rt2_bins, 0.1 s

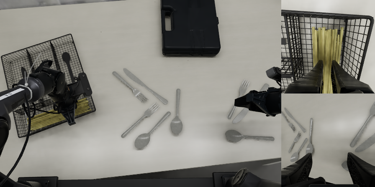R 234 -331 145, 24 49 -84, -5 -85 -52, 59. L 273 213 38, 0 0 -100, -94 -34 -1, 14. Camera -2 0 849, 37 -3 -93, -3 -100 2

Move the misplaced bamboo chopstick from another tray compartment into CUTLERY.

0 128 128 128 128 128 128 103 128 128 143 128 127 128 209
